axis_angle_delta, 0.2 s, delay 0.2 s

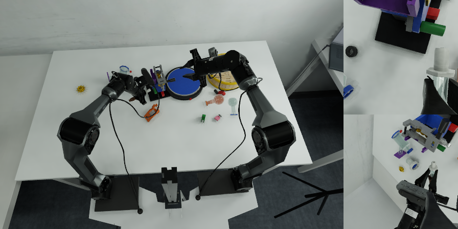R 374 -78 297, 38 68 -63, -67 -27 -70, 27. L 393 118 127, 34 -19 -92, -86 -46 -22, 16. Camera -144 -4 924, 46 -1 -89, -6 -100 -1

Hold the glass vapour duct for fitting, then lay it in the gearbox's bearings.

right position: -0.6 -0.2 1.1; rotation: 0.27 0.45 -0.85 5.6; gripper: 2.8
left position: 0.4 -3.4 4.4; rotation: 0.18 -0.75 -0.64 9.3; gripper: 0.0
